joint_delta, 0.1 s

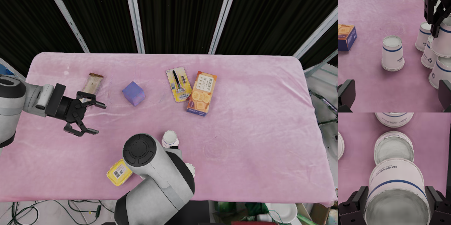R joints 18 -8 25 -152 3 141 85, 302 24 143, -2 -5 -100, -100 -1 2, 58. L joints 1 12 20 -125 -52 92 100, 460 219 216, -13 -86 -50, -99 15 0, 85. Camera 233 -16 863, 37 0 -93, 1 -100 1

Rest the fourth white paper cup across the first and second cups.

R500496498499496497500501 L500500500500500500500501
